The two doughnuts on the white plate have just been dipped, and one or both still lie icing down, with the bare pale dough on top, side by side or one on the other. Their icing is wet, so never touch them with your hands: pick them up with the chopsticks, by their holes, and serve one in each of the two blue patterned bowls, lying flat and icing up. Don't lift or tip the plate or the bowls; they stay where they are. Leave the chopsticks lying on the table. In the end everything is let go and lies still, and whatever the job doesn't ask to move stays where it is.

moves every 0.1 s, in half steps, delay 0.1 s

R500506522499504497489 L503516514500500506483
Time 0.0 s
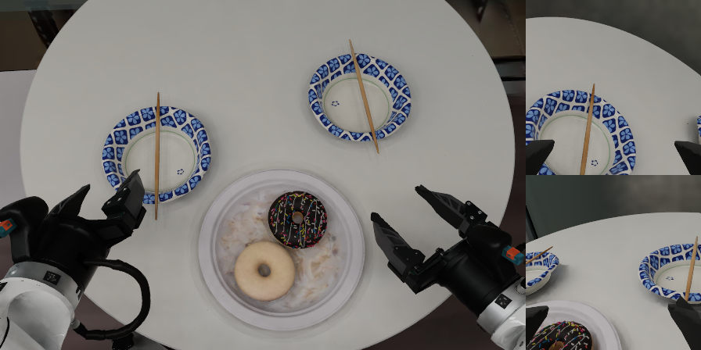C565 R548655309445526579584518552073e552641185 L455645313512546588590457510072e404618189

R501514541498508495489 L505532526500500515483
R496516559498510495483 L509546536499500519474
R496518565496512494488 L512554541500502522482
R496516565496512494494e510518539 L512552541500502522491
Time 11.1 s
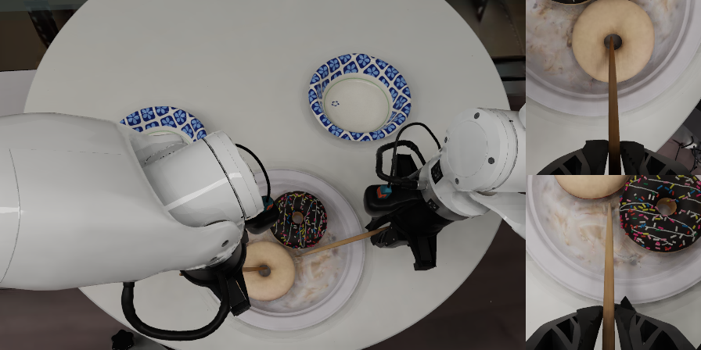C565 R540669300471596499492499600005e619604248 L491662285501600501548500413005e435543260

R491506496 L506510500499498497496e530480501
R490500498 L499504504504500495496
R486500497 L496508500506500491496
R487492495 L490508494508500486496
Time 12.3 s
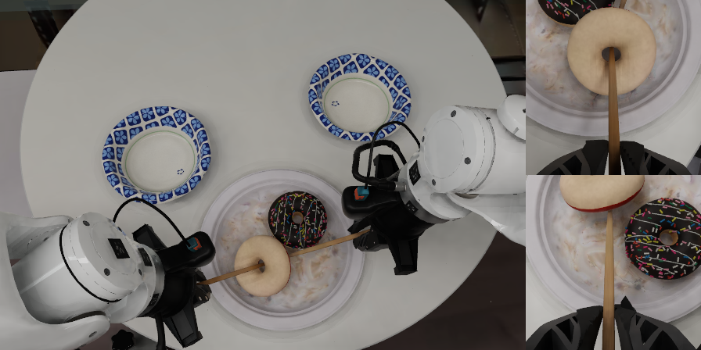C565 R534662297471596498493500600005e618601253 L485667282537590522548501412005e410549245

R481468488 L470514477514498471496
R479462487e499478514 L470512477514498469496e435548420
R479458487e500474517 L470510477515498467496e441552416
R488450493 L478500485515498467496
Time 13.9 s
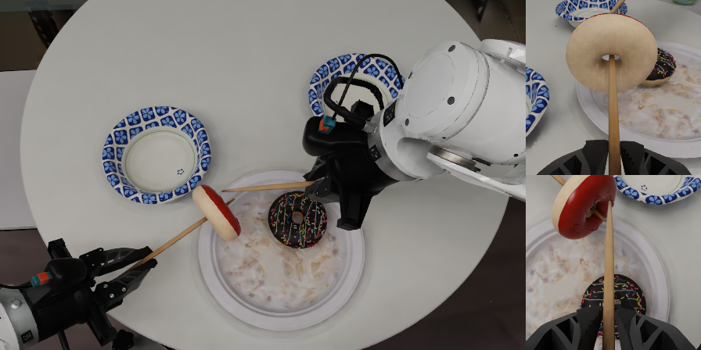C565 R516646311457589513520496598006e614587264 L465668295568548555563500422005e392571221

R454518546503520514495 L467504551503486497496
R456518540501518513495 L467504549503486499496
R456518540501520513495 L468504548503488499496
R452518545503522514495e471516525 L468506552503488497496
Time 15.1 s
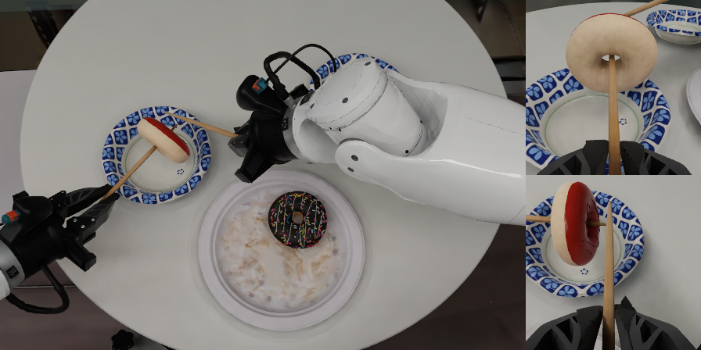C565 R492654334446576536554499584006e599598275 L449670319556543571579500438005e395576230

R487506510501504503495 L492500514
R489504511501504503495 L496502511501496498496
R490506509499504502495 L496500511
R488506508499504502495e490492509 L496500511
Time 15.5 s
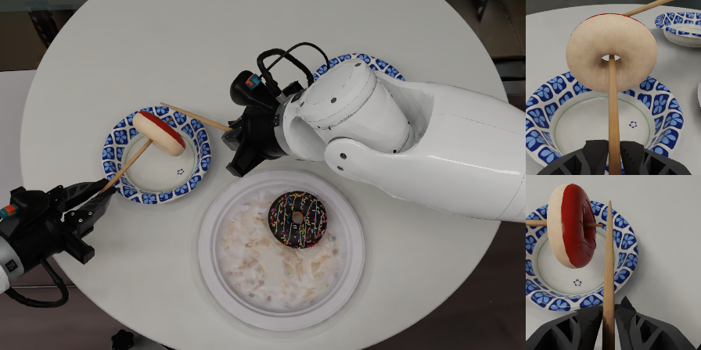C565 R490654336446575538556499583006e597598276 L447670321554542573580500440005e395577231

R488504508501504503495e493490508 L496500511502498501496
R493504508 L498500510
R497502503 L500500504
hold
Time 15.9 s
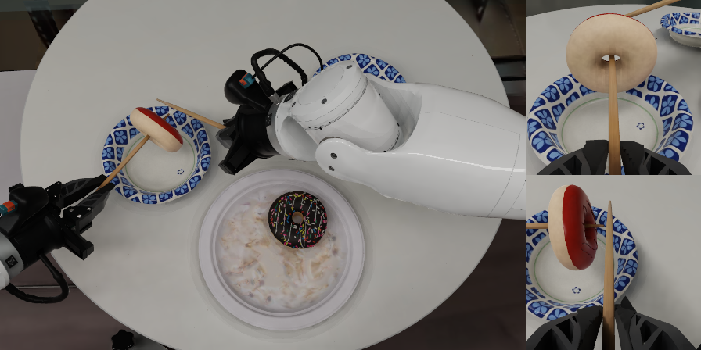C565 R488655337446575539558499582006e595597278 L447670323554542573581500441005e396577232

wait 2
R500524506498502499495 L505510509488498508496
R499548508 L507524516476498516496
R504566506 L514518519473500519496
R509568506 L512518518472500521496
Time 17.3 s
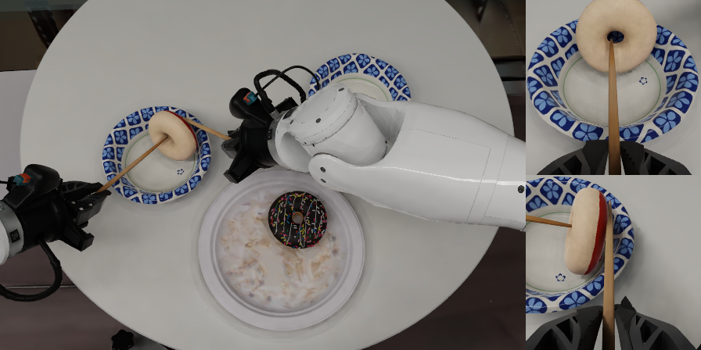C565 R489669340447575539559500581006e593601278 L443674318543568559581501441005e396569231

R480502470 L466510450493500501496
R474500464 L475508466491498505496
R475498466 L490502487491498505496
R486482477 L504498506487500510496
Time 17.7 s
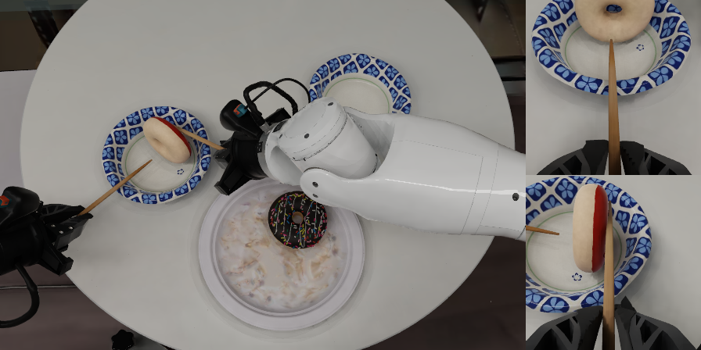C565 R485668334447575539559499581006e592602278 L438675312540572556581500442005e394568226

R491468486 L507502509481500516496
R500458504 L527490535481502514496
R506456513 L539486552482502512496
R507466514 L533486548487502510496
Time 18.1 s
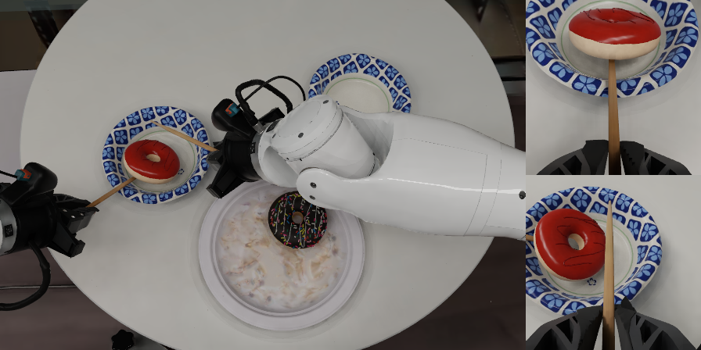C565 R485662333447575538559500581006e593601278 L443674317532584544581499442005e398563233

R505470509 L501480507483500515496
R504472506 L478472474472500521496
R502480505 L478456474471500523496
R499492502 L480452475471500523496e520462510
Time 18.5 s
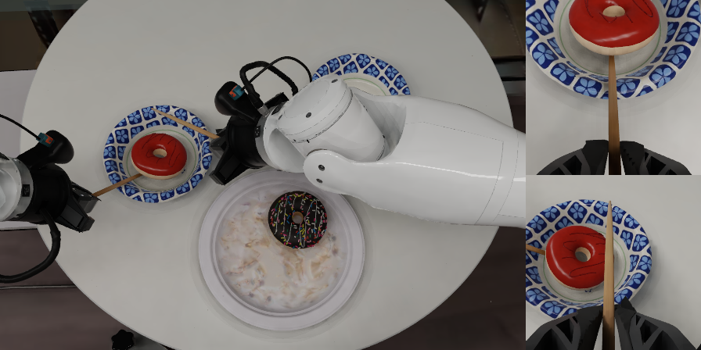C565 R485657335447575539559500581006e594599278 L441669315520594527581499442005e402557239

L478448474484502513496e500472483
Re500484506 L482448480
Re500480506 L481460477
L487470480501498496496
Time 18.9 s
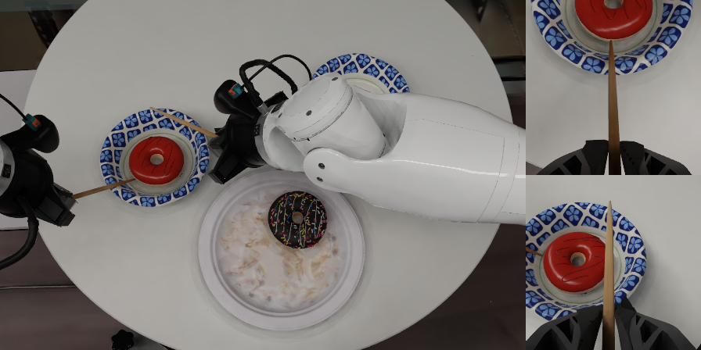C565 R485657335447575539558500581006e594597279 L437660310515597520581500441005e402552235

L490474483506498496496
L491478486506500496496
L492482488504500495496
L493486491504500495496
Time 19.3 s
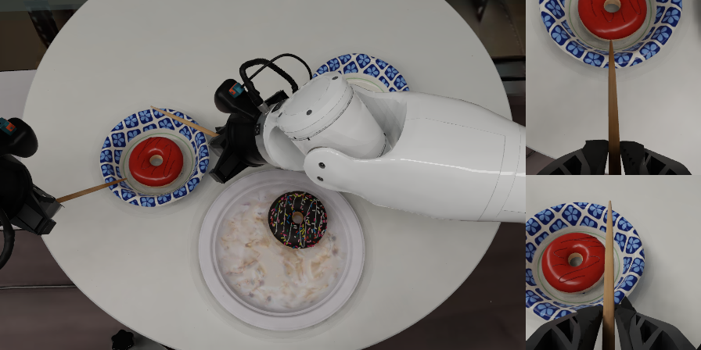C565 R485657335447575539558500581006e594596279 L435655307518595524581500441005e399551228

L495490491e495492481
Re500486504 L497490492503500497496e498490484
Re500484504 L495490491
L493490491503500497496
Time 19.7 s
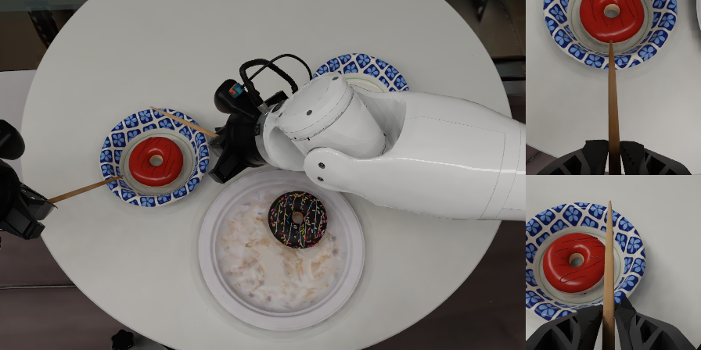C565 R485657335447575539558500581006e594595279 L434652306520594527581500441005e398550224

L496494494
L500498496
hold
hold
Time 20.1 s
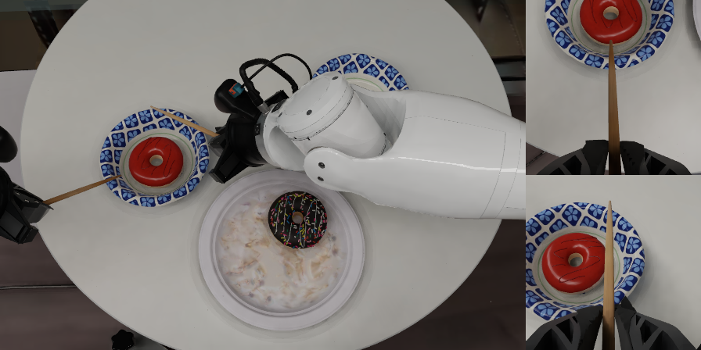C565 R485657335447575539558500581006e594595279 L434651305521594528581499441005e397550222

hold
hold
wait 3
R520496493497494492495 L516502498499506502496
R540492486494490487495 L535502494499512502496
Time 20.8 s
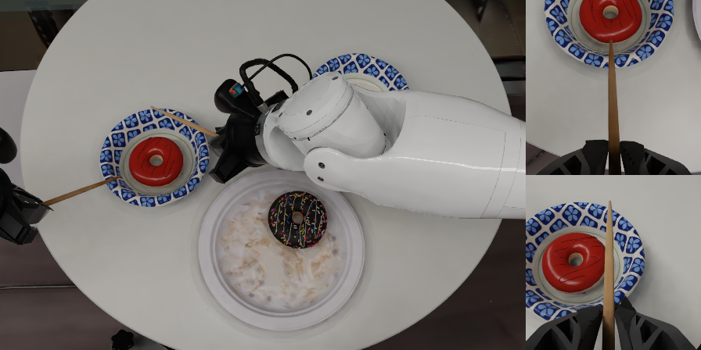C565 R486657334447576538558500582006e594594279 L434651305521594527581499441005e397550222

R556486484495488485495 L557502493499520502496
R564486476493486480495 L566504492499524502496
R558486480494488483495 L562504490500522500496
R553484480494486483495 L562504490498524499496
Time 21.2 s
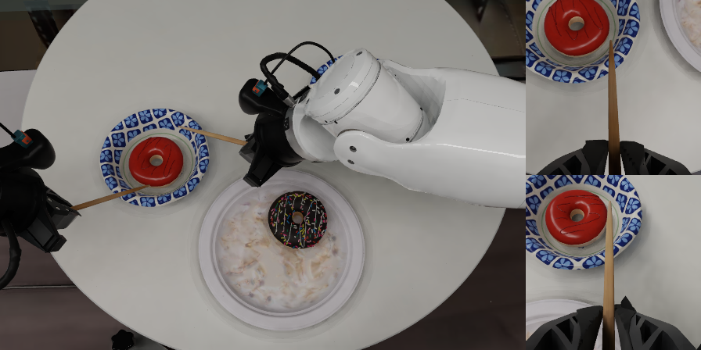C565 R499654330455585528549497587006e600586277 L446652303523594524571500429005e400548228

R564490476494484478495e519444490 L570504491497526501496
R552488482496488483495e514442493 L561502494499522502496
R557490482495488481495 L563504493499522502496e517504533
R564490476492484477495 L569508493499524502496e520506540
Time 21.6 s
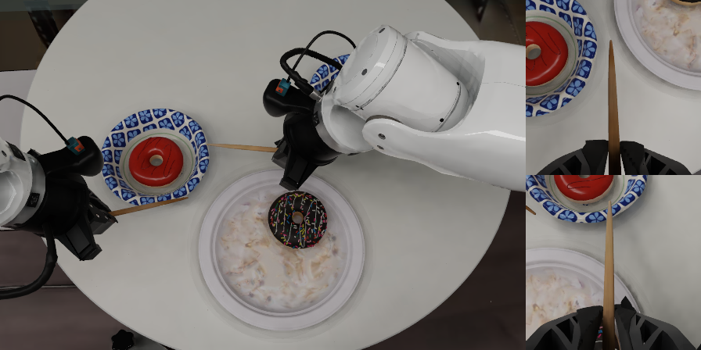C565 R511652324465592519539496592006e604577275 L458653302525595519558501419005e405546235

R550488483494488483495 L563506493498520499496
R551490481494488483495 L554516494498518499496
R562492473492482477495e497430492 L555526496500518500496
R549494485495488481495 L540522497499514502496
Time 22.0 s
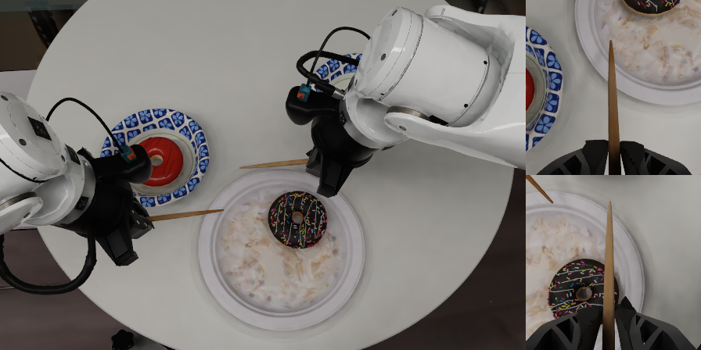C565 R522650319476597510527497596006e605569273 L470656301528595515546500411005e409547242

R545496486497488481495 L529516499497510501496
R548500478493486480495 L526514500500508500496
R539500483493490484495e487450495 L522512498500506500496
R531506487496492488495e482452497 L512506498
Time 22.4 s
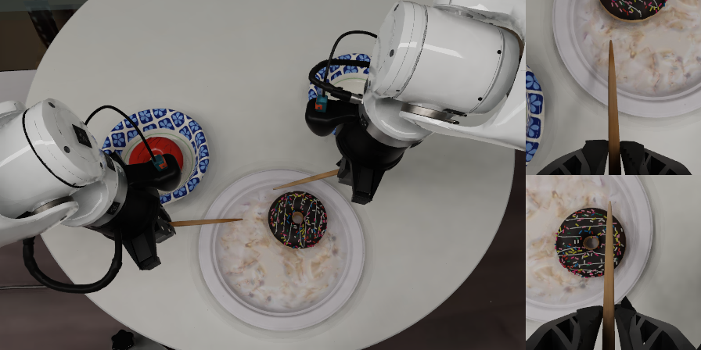C565 R531650315487599504519498598006e603560272 L475659300528595512542500409005e412548246

R532508489497492486495 L506500500
R527508487496492488495 L504500501
R519506490497494492495
R516506493499496493495e481466499
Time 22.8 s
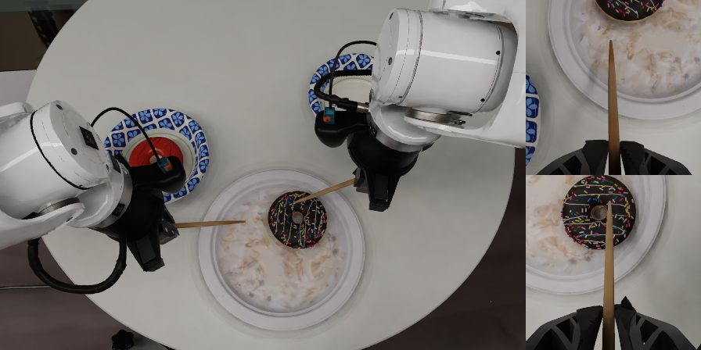C565 R536651313495600502514499599006e600553272 L475660300528595512541500409005e412548247

R513504494499496493495e475460499
R517502496499496493495
R514504493498496495495
R513506494498496495495
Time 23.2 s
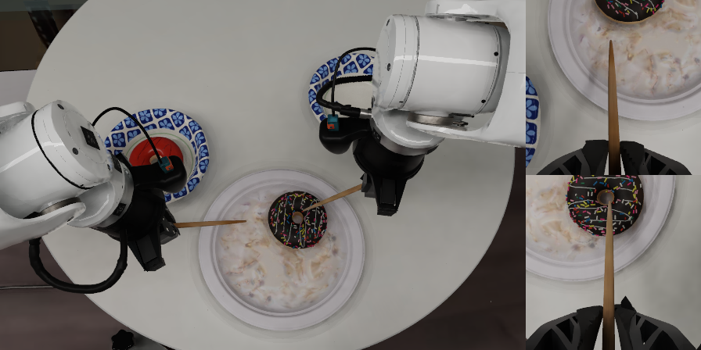C565 R539652312499600501511500599006e597548272 L475660300528595512541500409005e413548247

R509504495e475468499
R504502500e477470499
R507498503
hold
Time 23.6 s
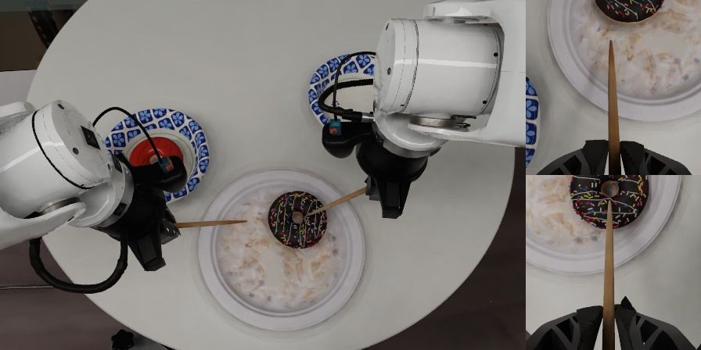C565 R540653311500600500510500600006e595545272 L475660300528595512541500409005e413549248

hold
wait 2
R491514501 L511514504
R480530501 L523530512
R479538498 L530536512
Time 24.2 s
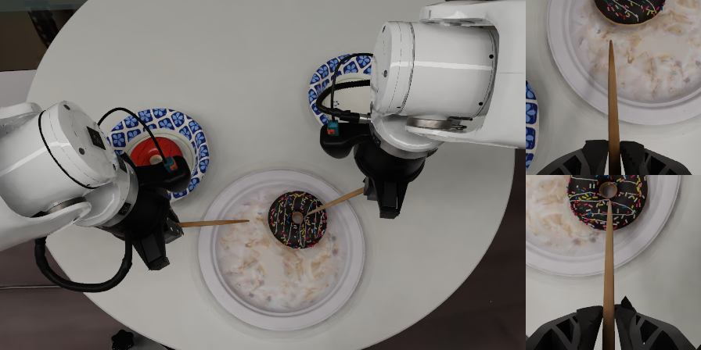C565 R538655312500600500510500600006e593545273 L478662301528595512541500409005e414550250

R478538500e465504523 L529536514
R480536501e461498521 L529532514
R488532502 L528528511
R493520501 L519514507
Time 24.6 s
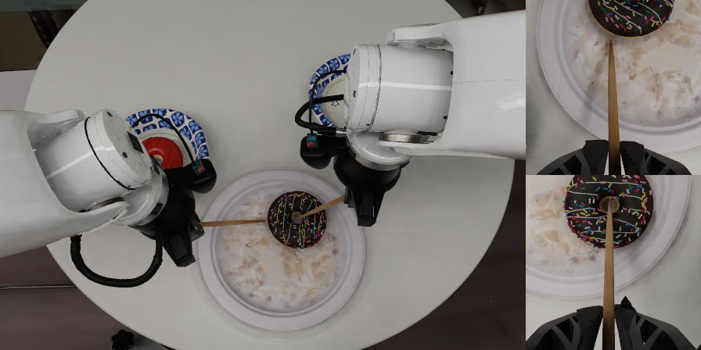C565 R534661312500600500510500600006e588547277 L483668304528595512541500409005e418554256

R494508500499500502495 L509504504
R496506500501500507495e497490497 L507500505
R500510500502500512495e505492493 L511500504
R513510499501500513495 L511494504
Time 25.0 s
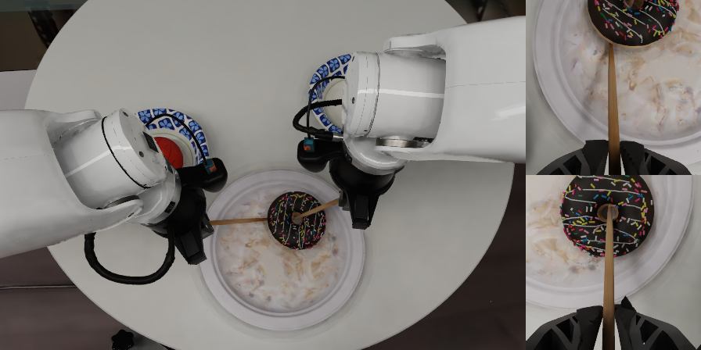C565 R533664312495600501509500600006e589548277 L486669305528595512541500409005e420555258

R516510498501500520495 L507488503
R520510497502502522495 L507482503e493498495
R523508496501502524495 L508480501e493498495
R526510495502500527495 L511480500
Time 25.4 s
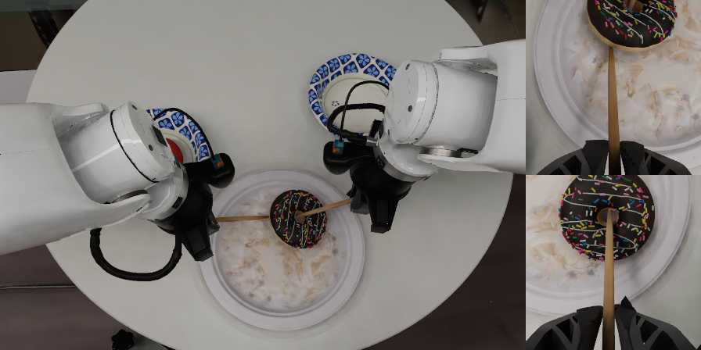C565 R536666312479598502509500600006e598550272 L488667305528595512541500409005e421555258

R527510496502500527495 L512478498
R530512495501502529495 L513474499
R529512497503502529495e564546454 L514472497
R533514498503502531495 L519468497
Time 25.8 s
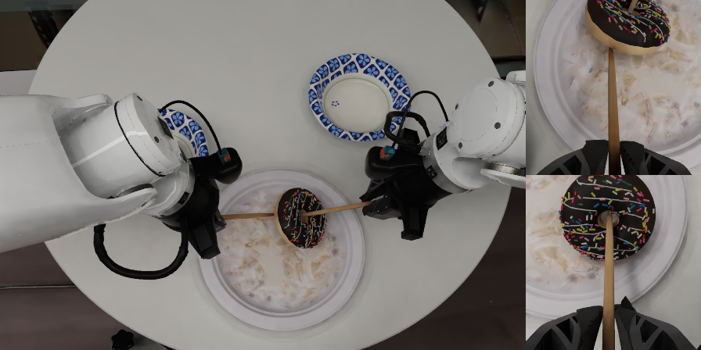C565 R541668311458591504509499600006e611557263 L491662304528595512541499409005e421553257

R532514496502502533495 L520466497
R538512496502502533495 L523460496
R536508497501502535495 L521458496
R530502499503502536495 L516448498
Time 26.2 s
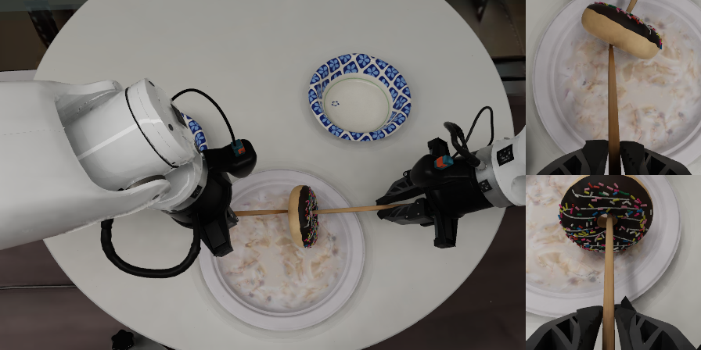C565 R547669310436576506509500600006e620567255 L495654303528595512541499409005e422549256

R524494499503502536495e519544473 L510442497
R510490502502502538495 L501438498
R500488504502502538495 L493436501
R512498518501506520495 L503464519503496499496
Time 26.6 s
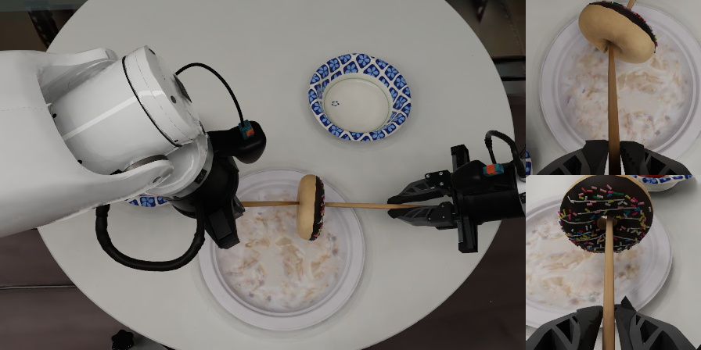C565 R548665310416554508509500600006e622573252 L496642302528595512541499409005e423544254

R526508532500510506495 L517490539503490497496e526488510
R532506545503512503495 L526504553504486495496e540496525
R538508552501516503495 L526504564503484497496
R540508555501516503495 L528506565503484497496
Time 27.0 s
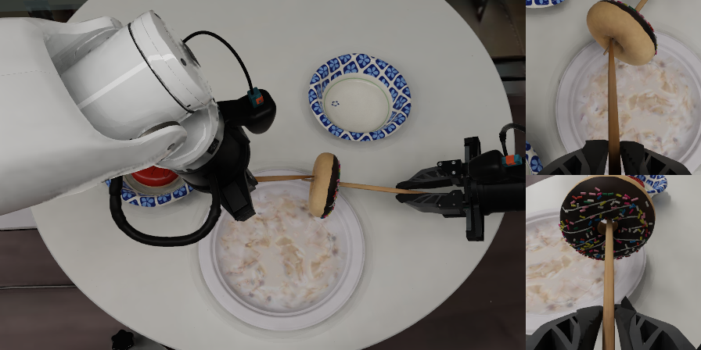C565 R554666319415551516519500598006e621575255 L501641312530594516549500413005e428543256

R539508552501514503495e493520512 L532504565504484495496
R539508552501516503495e493522512 L532502565504484495496
R538506556500516504495 L532504566503484497496
R522506530501508503495 L519502540503492499496
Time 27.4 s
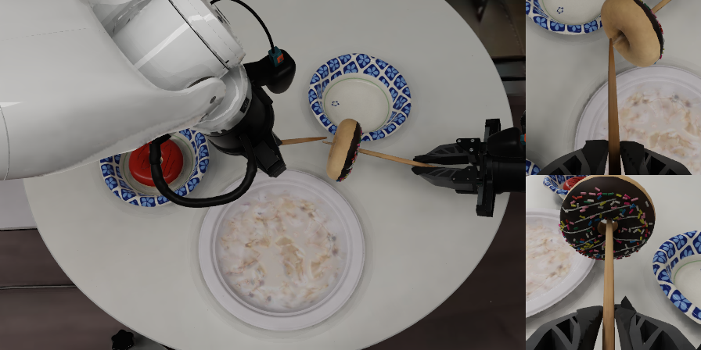C565 R562667331416548526530500595006e619578258 L508642326530593522559500419005e435546262

R522508532502508501495 L519502540503492497496
R530506544501514503495 L528502554503486497496e541512521
R534506555501516503495 L535504564503484497496e553516523
R522506530501508503495 L518504542503490499496
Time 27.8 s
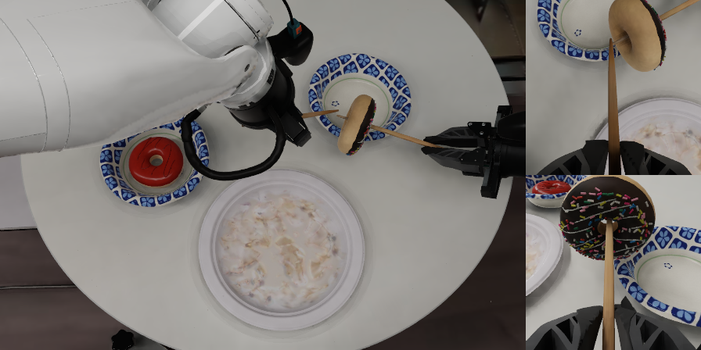C565 R567668339418546534538500592006e616581262 L515642335531591526565500424005e442549266

R520506530502508501495 L515504543503490497496
R526506538501512503495 L521504549503488497496
R525506540501510503495 L525504546503488497496
R520506530499508502495 L519502538503490499496
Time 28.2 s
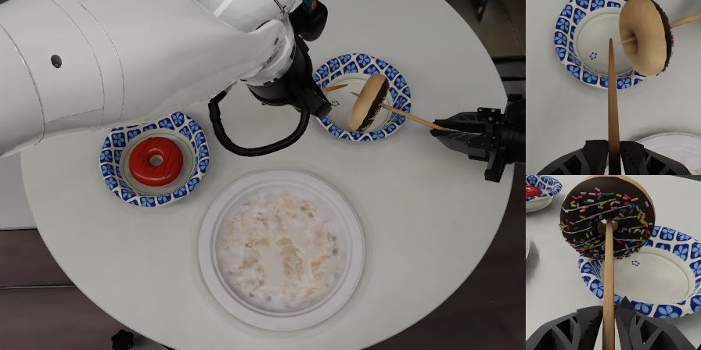C565 R571668347419544540544500590006e614584264 L519643344531590530571500429005e449553269

R514504523500506500495e497518501 L512502529503494499496
R512504518500506500495e498516499 L510502523503496499496
R511502515 L509502521500494500496e525502503
R510504513500504500495 L509500516e525500503
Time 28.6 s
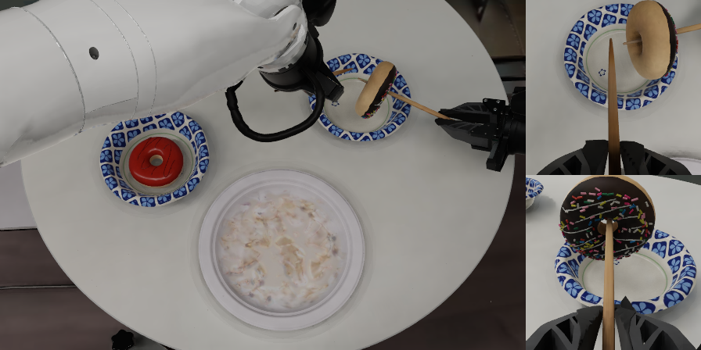C565 R574669351421543543548500588006e613587266 L523643349531590532574499432005e453556271

R506504511 L502500516502496501496
R507504509499504502495 L500500517
R507502509 L504504512
R507504509 L504502512500498500496
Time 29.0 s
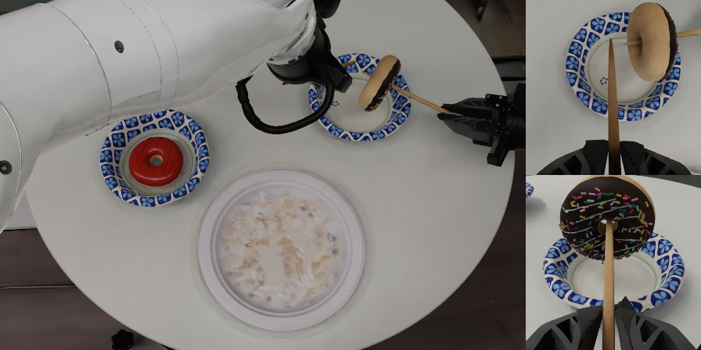C565 R575669353421542545550500587006e612588267 L524643352530589533575499433005e457557271

R505502509500502500495 L500502511
R503502503 L500502506
Le507492499
L496502500e505492498
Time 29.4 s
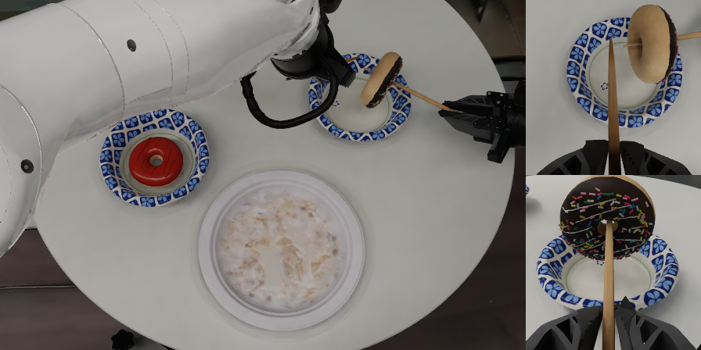C565 R575669354422542546550500586006e611589267 L525644353531589533575498434005e459558272

L493500501
L495500502
L495500502
L495500502
L496500500
hold
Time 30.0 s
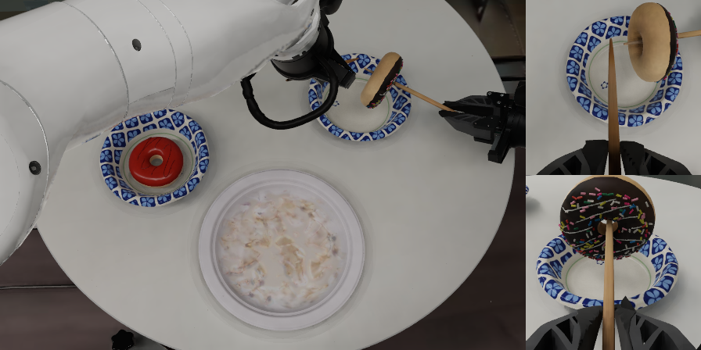C565 R576669354422542546550500586006e611589267 L524644353530589533575499434005e459557272

hold
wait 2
R513498494495500491495 L525512491
R524496488490500483495 L552526484
R524486494491502484495 L562530475
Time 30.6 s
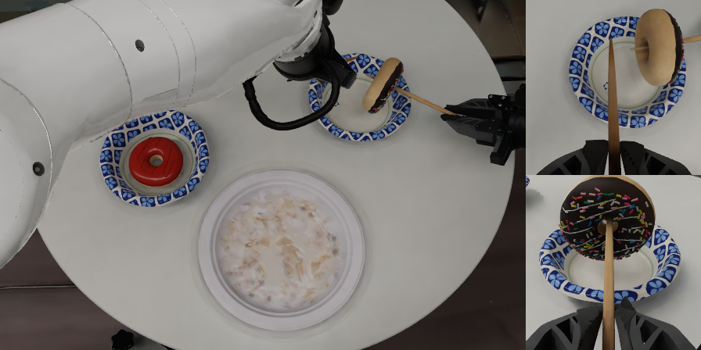C565 R579670353425550544551501586006e612586266 L528646352529589534576500435005e461558272

R516490493489500478495 L549534479
R514494491484498470495 L543540485
R507488499483500467495 L532546485
R501488503483500467495 L516544491
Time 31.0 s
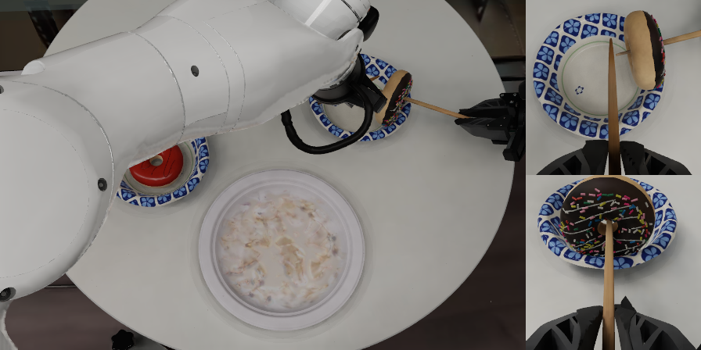C565 R582670351438569537552501586006e614577264 L537654348530589533575499434005e466563273

R486482509483498467495 L495536502
R472476517483498467495 L487530506
R455474525486498475495e471474529 L473518515
R451480530490498481495e465488533 L461510523
